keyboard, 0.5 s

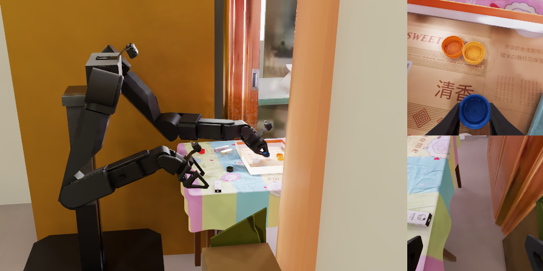R -1 689 1440, 82 56 12, 14 0 -99, 99. L 269 747 1822, 64 74 20, 31 -1 -95, 28. Camera 791, 0 34 94, 100 0 0

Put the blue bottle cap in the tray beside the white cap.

L> d7 f13 w3 k1 x7
